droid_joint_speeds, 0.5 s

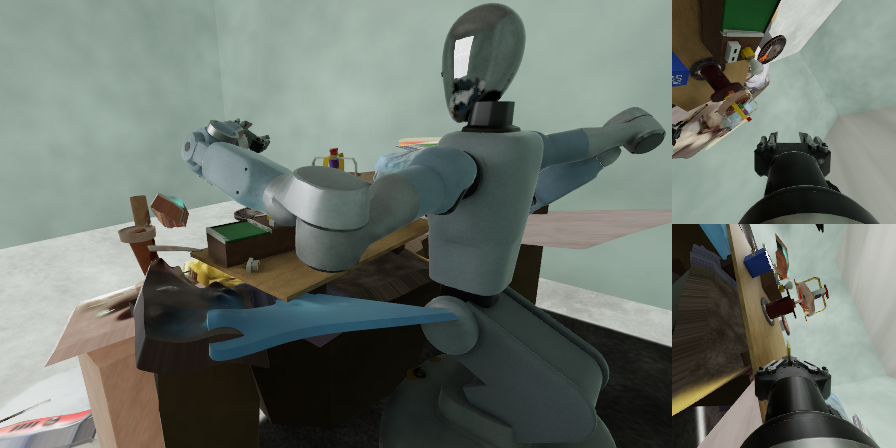R joints 19 -49 -105 141 -29 11 31, 290 -296 709, 95 27 -15, 22 -25 94, 5. L joints -58 3 74 -100 109 19 -46, 495 270 1000, 56 -83 9, 64 50 58, 51. Camera -327 901 1052, 63 -72 -29, -75 -66 -1

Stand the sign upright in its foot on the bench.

[-0.54, 0.05, 1.24, -0.16, 1.20, 0.77, -0.83, 1.00, 0.00, 0.00, 0.00, 0.00, 0.00, 0.00, 0.00, 0.51]
